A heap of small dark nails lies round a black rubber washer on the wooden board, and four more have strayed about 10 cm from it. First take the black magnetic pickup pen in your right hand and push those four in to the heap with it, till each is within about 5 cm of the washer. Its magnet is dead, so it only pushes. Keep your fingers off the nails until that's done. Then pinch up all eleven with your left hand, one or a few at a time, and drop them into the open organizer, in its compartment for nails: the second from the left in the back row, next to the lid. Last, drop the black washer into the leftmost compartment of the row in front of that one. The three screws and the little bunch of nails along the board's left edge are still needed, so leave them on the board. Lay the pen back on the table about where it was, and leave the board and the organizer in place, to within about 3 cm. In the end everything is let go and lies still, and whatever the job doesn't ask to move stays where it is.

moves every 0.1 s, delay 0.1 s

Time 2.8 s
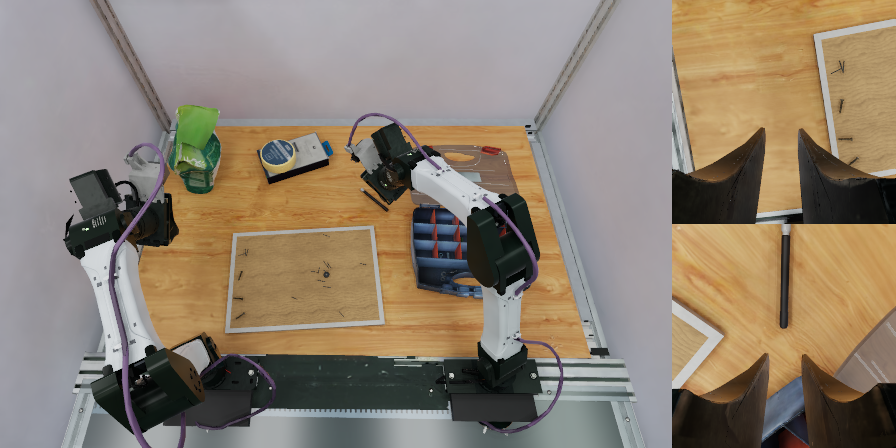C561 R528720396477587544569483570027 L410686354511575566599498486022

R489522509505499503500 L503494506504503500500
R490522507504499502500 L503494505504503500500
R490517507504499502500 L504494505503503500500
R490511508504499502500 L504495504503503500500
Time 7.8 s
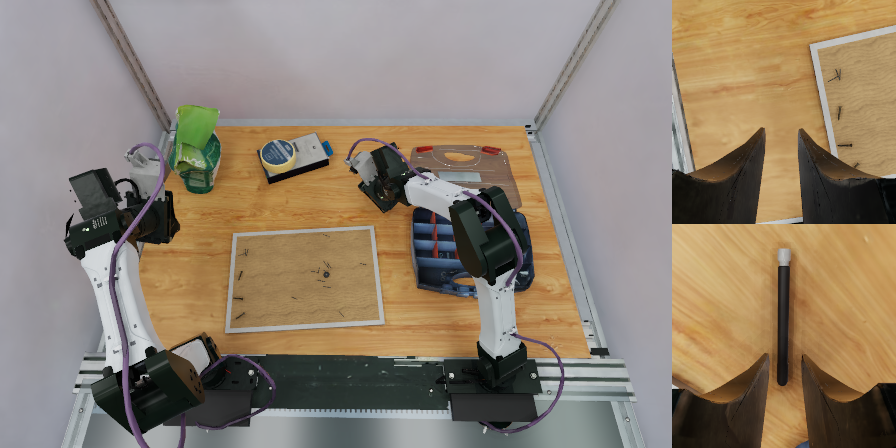C561 R526737402474583549570481569027 L411684355513572568598499483022

R505513497
R504513496
R505511495
R506511494
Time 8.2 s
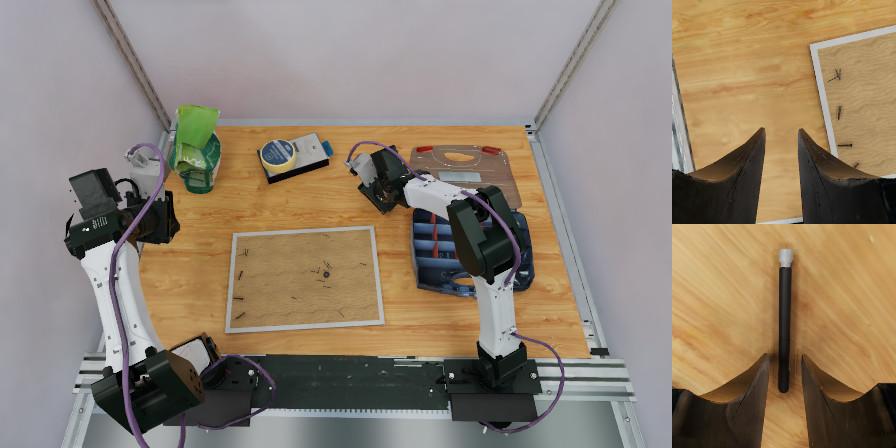C561 R526739402473582550570481569027 L411684355513572568598499483022

R506511493498502498500
R506511493497502498500
R506511492497502498500
R507511492497502498500
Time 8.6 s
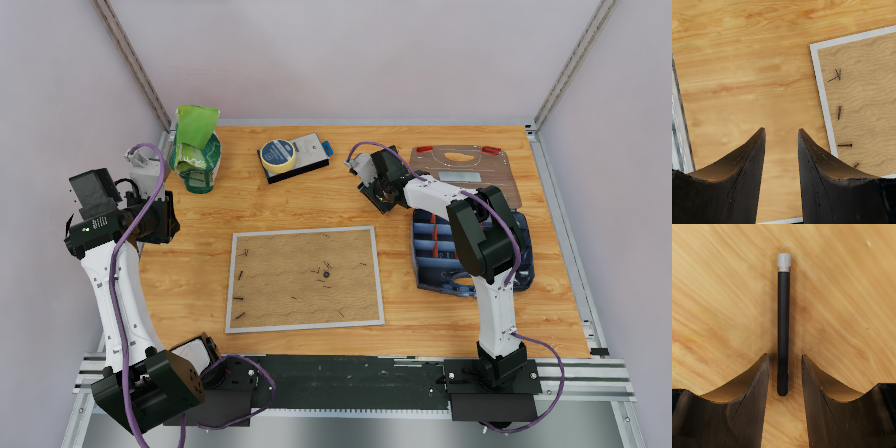C561 R525739403473582551570480569027 L411684355513572568598499483022

R507511492497502498500
R507511492497502498500
R507511492497502498500
R507511491496502498500
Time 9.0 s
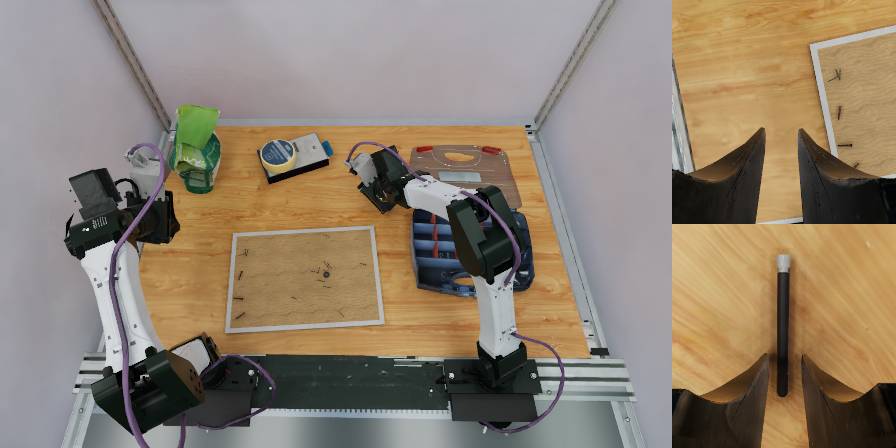C561 R525739403473581551570480569027 L411684355513572568598499483022

R507511491496502498500
R507511491496502498500
R507511491496502497474
R507511491496501497473
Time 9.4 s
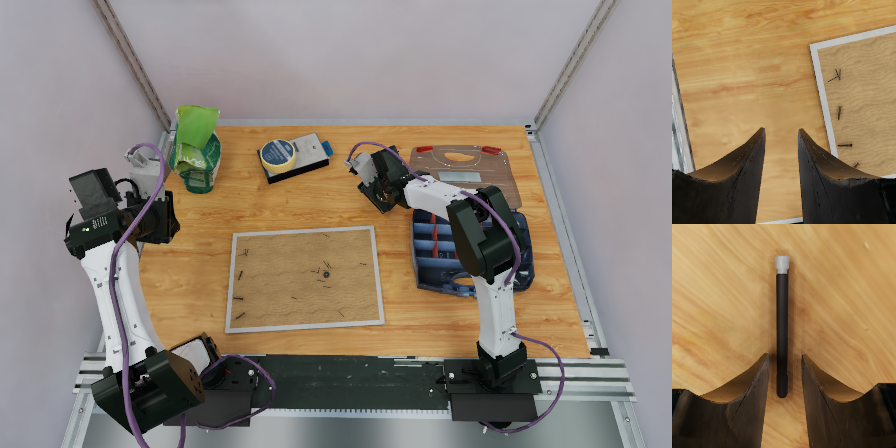C561 R525739403473581551570481568022 L411684355513572568598499483022

R507510491496501497484
R506510491496501498492
R506510491496501497492
R507510492497501497492
R507497486494498497492
R506484481492495496492
R506472480492494496492
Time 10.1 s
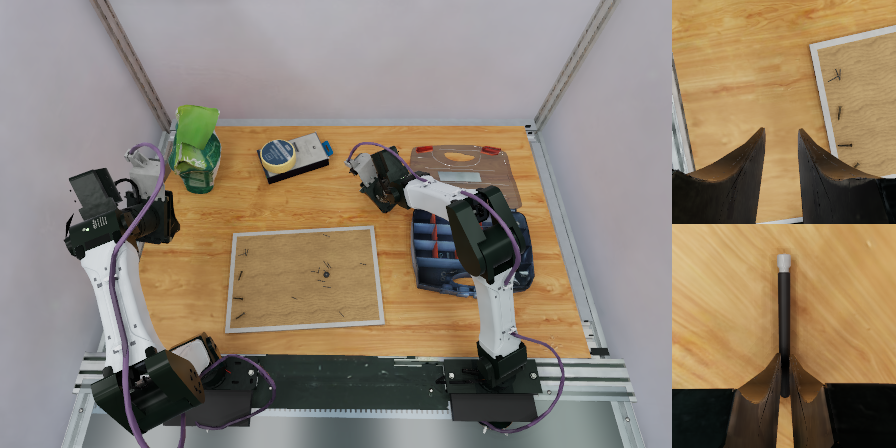C561 R525739403473581551570481568009 L411684355513572568598499483022

R506459480492494497492
R495453477494492498492
R483447477497489501492
R471452472497483503492
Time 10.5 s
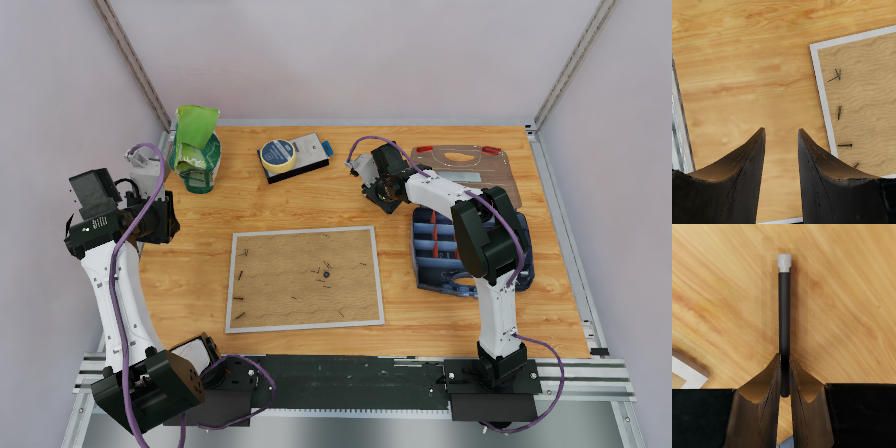C561 R527735398474587542567485572009 L411684355513572568598499483022

R463461466496478504492
R458477460493475504492
R458488458491474504492
R468490466493479503492
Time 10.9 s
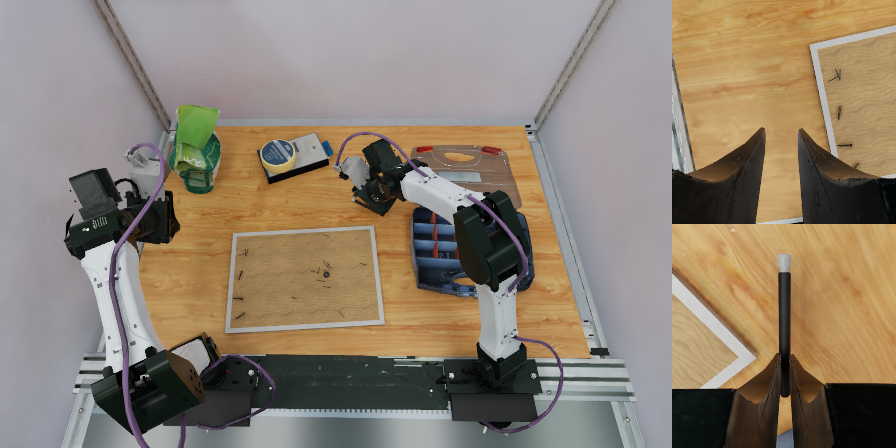C561 R519730390466588533555491583009 L411684355513572568598499483022

R468488468493479504492
R466489466493478504492
R470490471494481504492
R468496471494481504492
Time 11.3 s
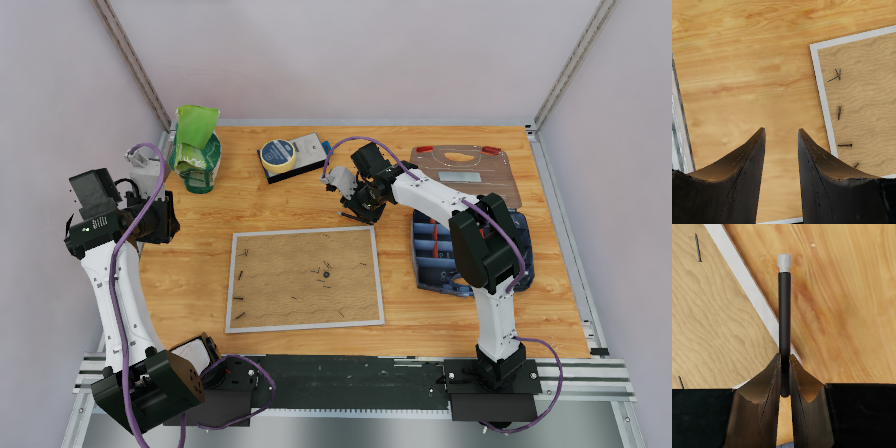C561 R510729382459589521541497591009 L411684355513572568598499483022

R468503471494481504492
R473512481497487504492
R477515488500492504492
R482513496502496504492
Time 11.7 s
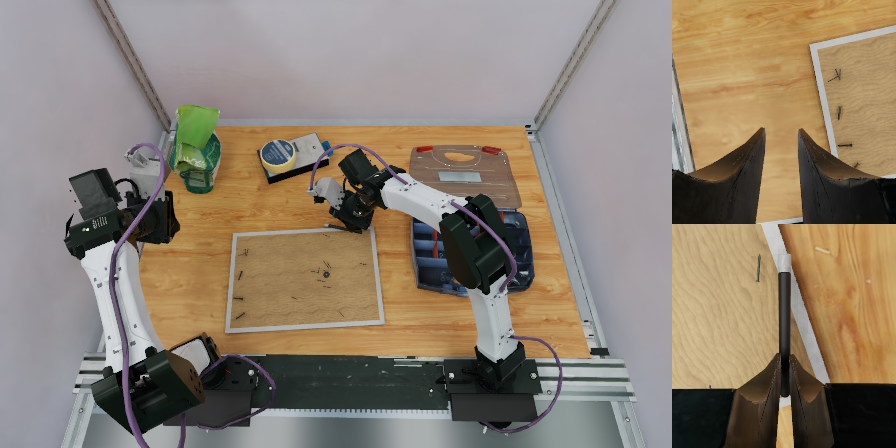C561 R503732377454588512529502596009 L411684355513572568598499483022

R492509501502499503492
R498505503
R501501503500501502492
R502503501
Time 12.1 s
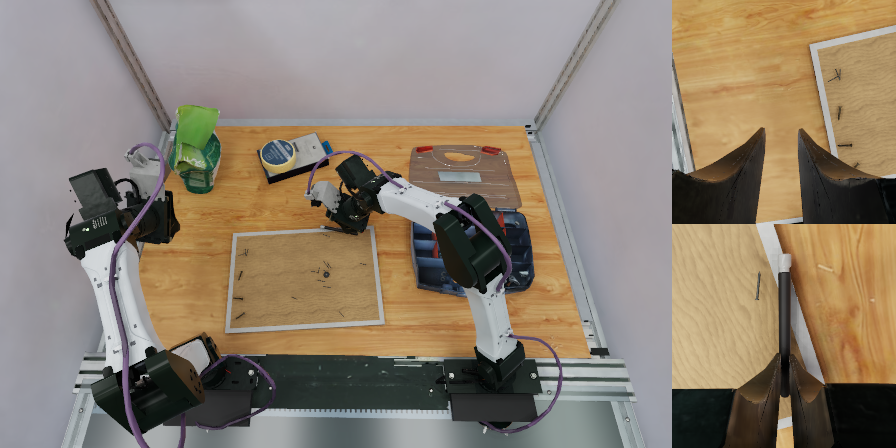C561 R501735378452587514528500596009 L411684355513572568598499483022

R501506498
R501507496
R500509495
R499509496
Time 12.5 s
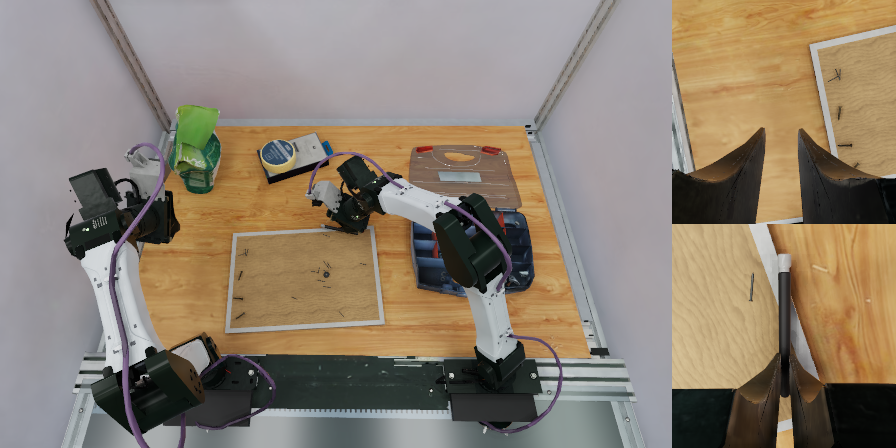C561 R501736379452586515529499596009 L411684355513572568598499483022

R499508496
R499507495
R501506493
R501506493
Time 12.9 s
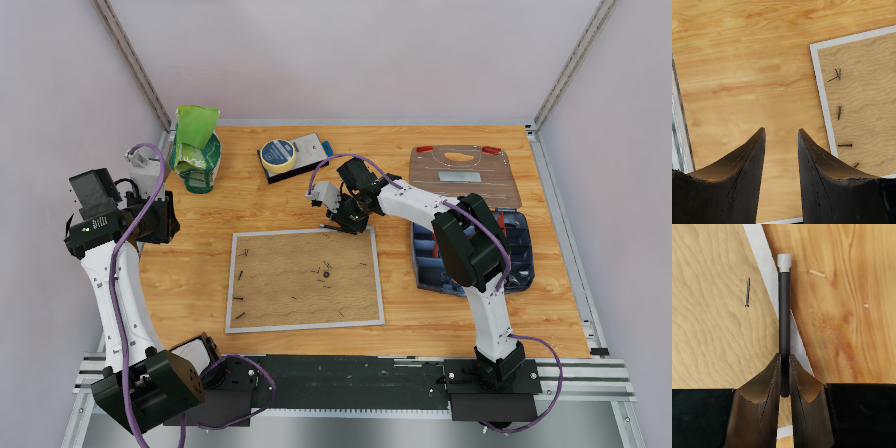C561 R501736380451586516529498596009 L411684355513572568598499483022

R502506492497499499492
R502506492497499499492
R502506492497499499492
R502506492497499499492
R502506492497499499492
R502506492497499499492
R502506492497499499492
R502506492497499499492
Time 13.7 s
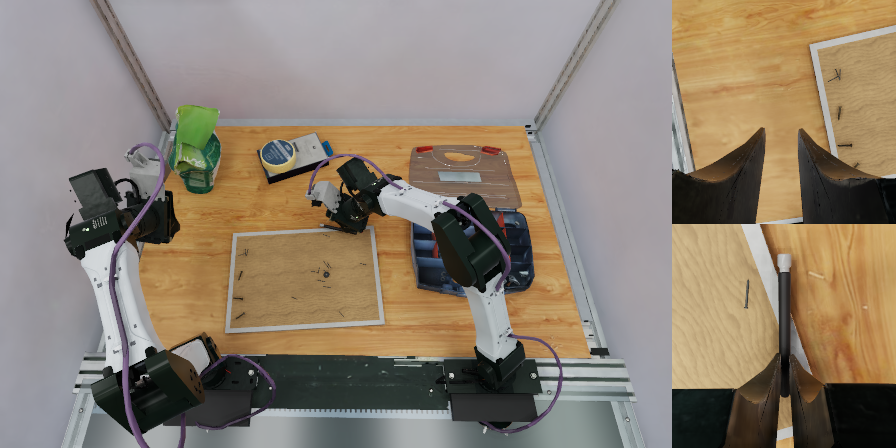C561 R500737380451585516529498596009 L411684355513572568598499483022

R502505492497499498492
R503505492497499498492
R504505493497500498492
R505505494497500498492
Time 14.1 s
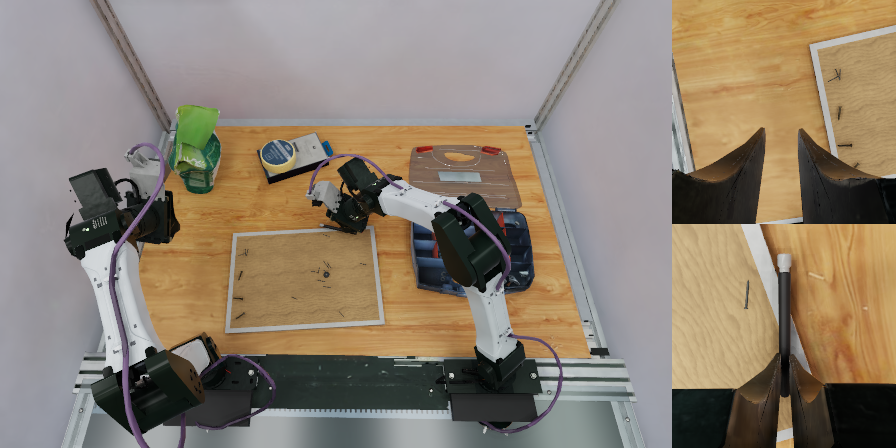C561 R500737380450585516529498596009 L411684355513572568598499483022

R503504479494494495492
R502504463490488491492
R501504456489483490492
R499505450488479489492
R503504448490480488492
R508501453494483488492
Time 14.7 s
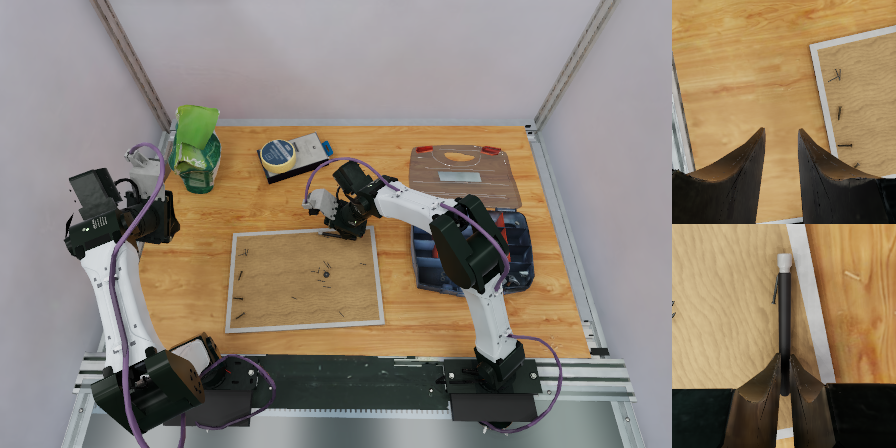C561 R500737374453588508518500598009 L411684355513572568598499483022

R510501456495486490492
R511501454494487489492
R511501453494488489492
R510501456494488490492
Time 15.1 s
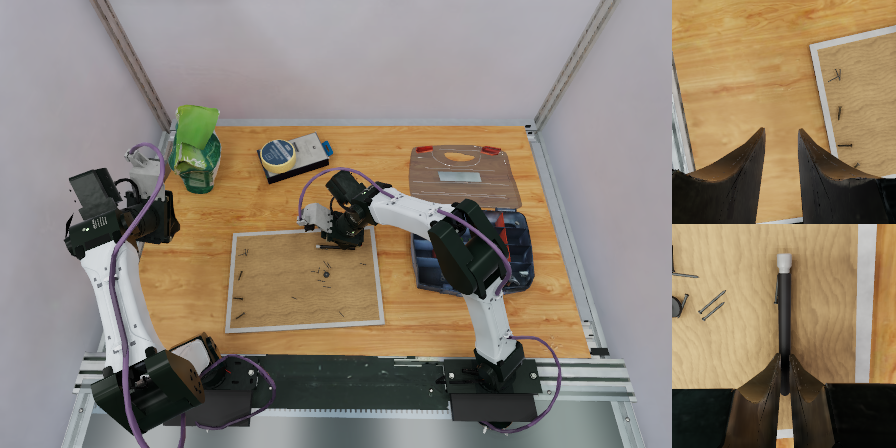C561 R499737366456590502506500600009 L411684355513572568598499483022

R511501457495489490492
R511501456495488490492
R511500457495488490492
R511500457495488490492
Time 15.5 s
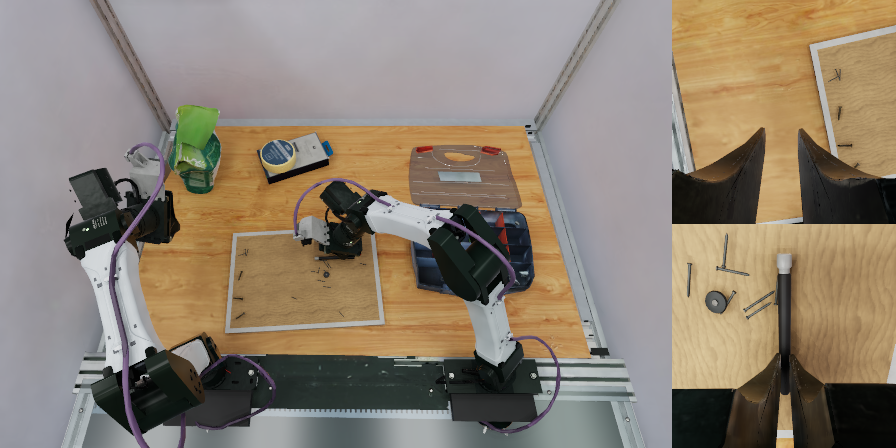C561 R498737359459591499497500600009 L411684355513572568598499483022

R511500464495491491492
R511502476496495493492
R510503486496499495492
R509504491497500496492
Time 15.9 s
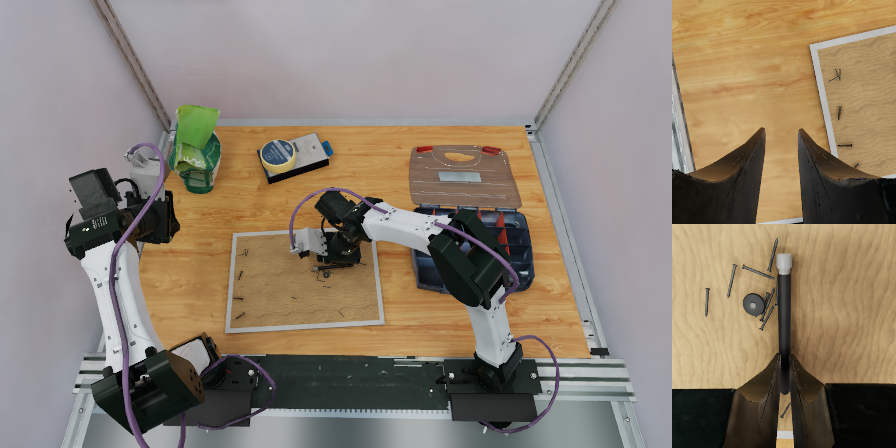C561 R497737354461592496491500600009 L411684355513572568598499483022

R508505493497501496492
R507506496498501497492
R506507498498502497492
R505508500498503498492
R504508500498503498492
R504508499498503498492
R504508499499502498492
R504508499499502498492
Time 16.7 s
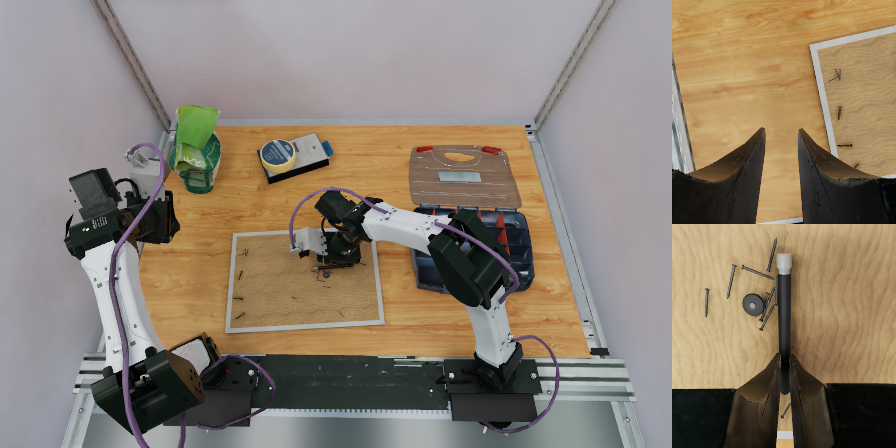C561 R497737354461592496492501600009 L411684355513572568598499483022

R504508498499502498492
R504508498499501498492
R504508498499501498492
R504508498
R504508498
R505497488497500496492
R507487479495498494492
R506474478495495495492
R504460480496493497492
R508456472496490498492
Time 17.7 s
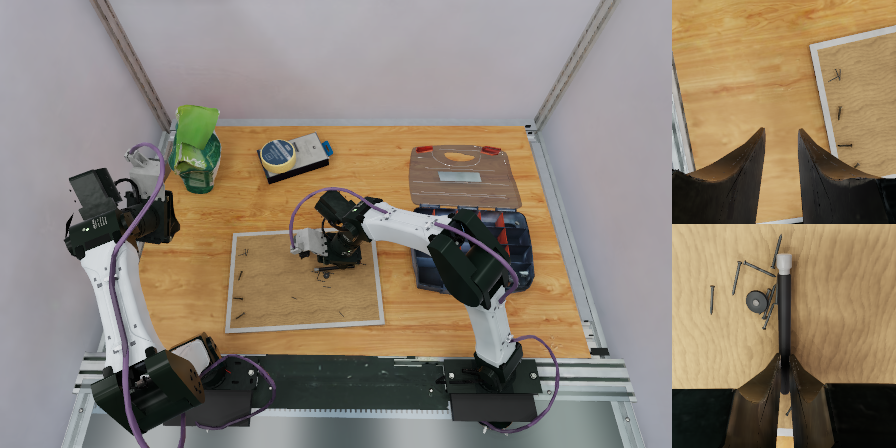C561 R499737352464593493491504600009 L411684355513572568598499483022

R509453468497487500492
R504458466503483505492
R500467465506480509492
R505479459505478507492
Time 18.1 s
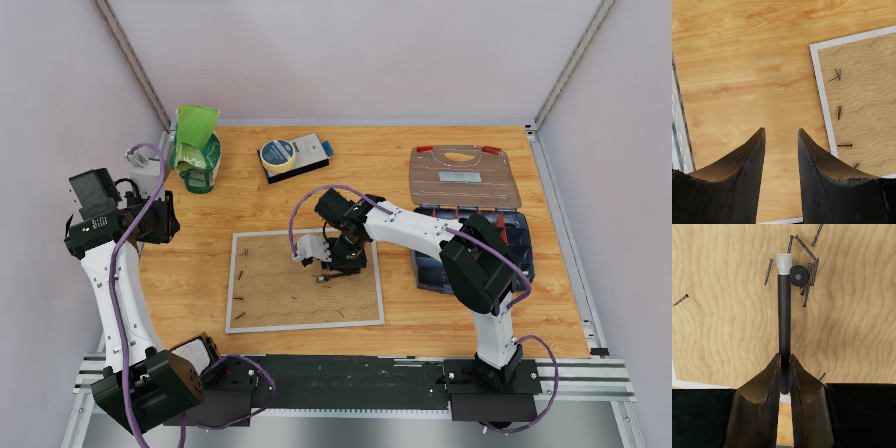C561 R502730344467594487482507598009 L411684355513572568598499483022

R506484459504478506492
R505485467504481506492
R509484468502483504492
R513483467500485501492
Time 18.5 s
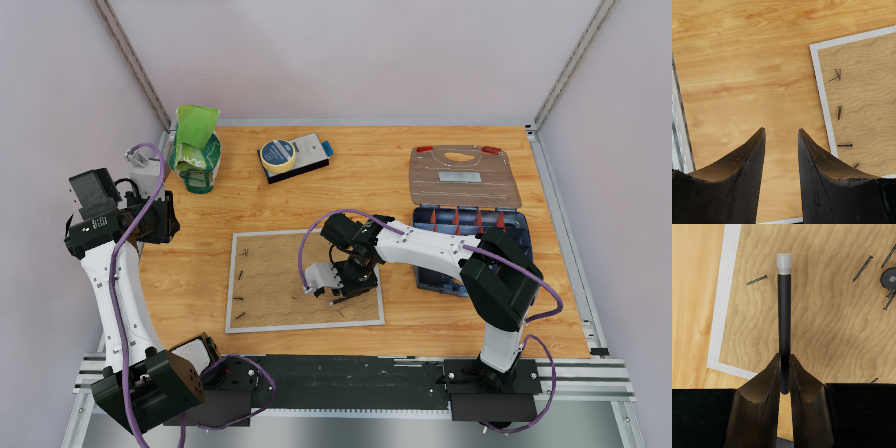C561 R507730331470594481465507593009 L411684355513572568598499483022

R516484466499486499492
R510490468501486502492
R503495473504485506492
R498503483505490506492
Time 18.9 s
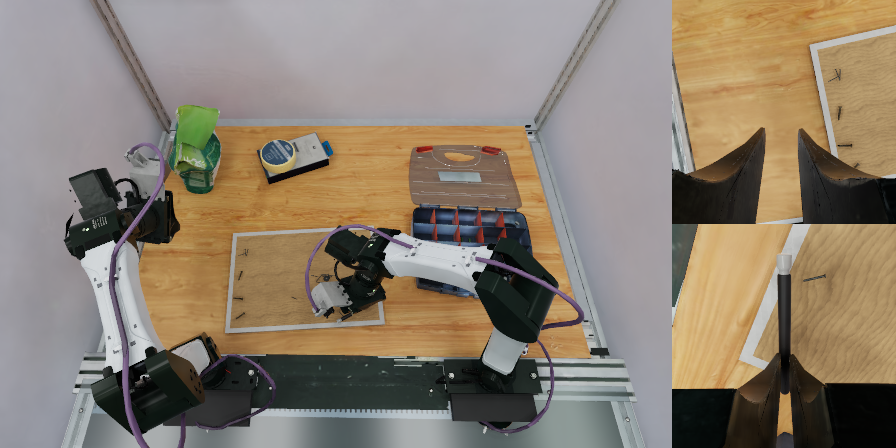C561 R511730322474594477454509588009 L411684355513572568598499483022

R492507494506494505492
R489508502506498505492
R490505505505499504492
R494502509504501503492
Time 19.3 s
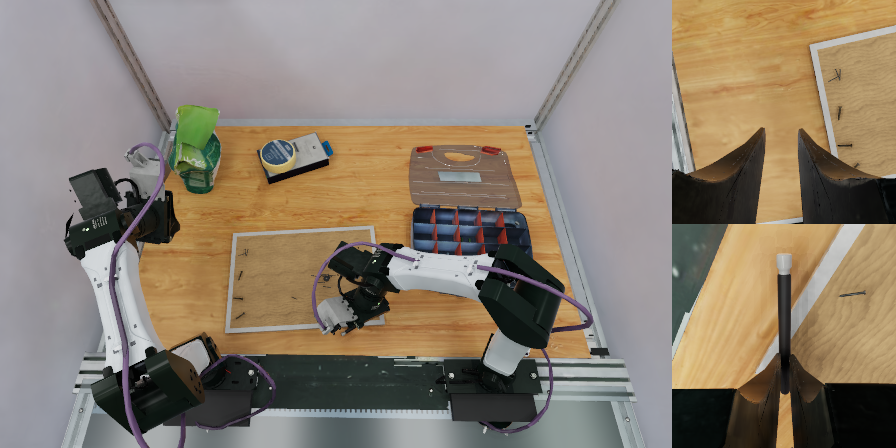C561 R512734318474594477449506586009 L411684355513572568598499483022

R497499511504502502492
R498497510503503501492
R499499508503502501492
R499501507503502500492
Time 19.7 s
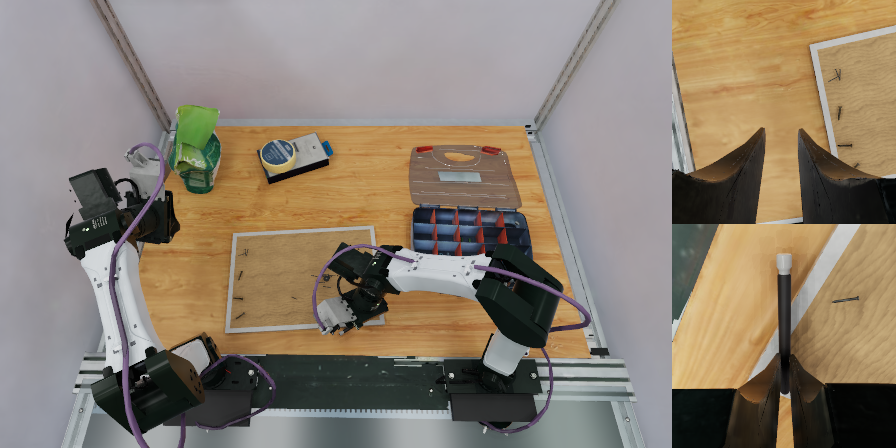C561 R511736318472594479449504586009 L411684355513572568598499483022

R499502506
R499504506
R499505506
R499503505
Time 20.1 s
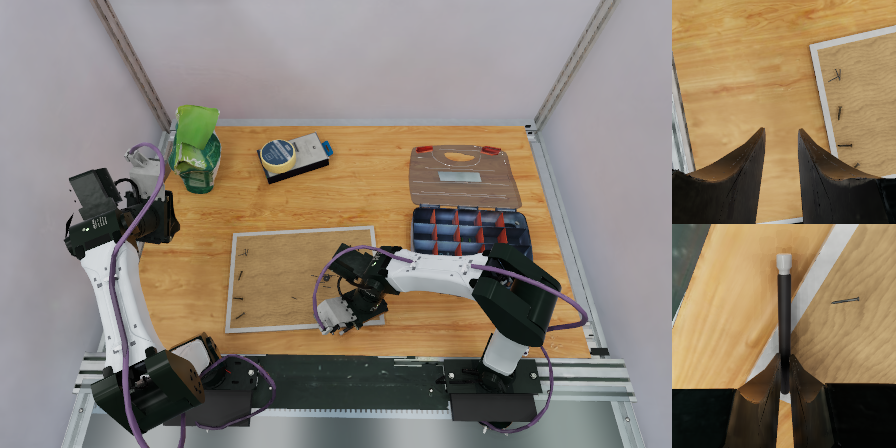C561 R511737319472594479449504586009 L411684355513572568598499483022

R499502505
R499502505
R499502505
R499502505
R499502505
R499502505
R499502505
R499502505
R502499507502503497492
R505496508501505494492
R502496515502510492492
R499495522504514490492
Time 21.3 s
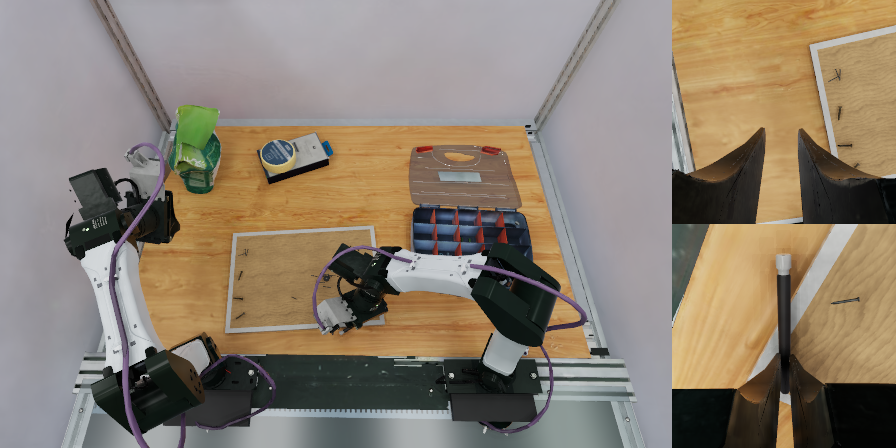C561 R511737319473594479451505587009 L411684355513572568598499483022

R497496528505516490492
R494496534507516492492
R494496538509515493492
R495495538509513494492
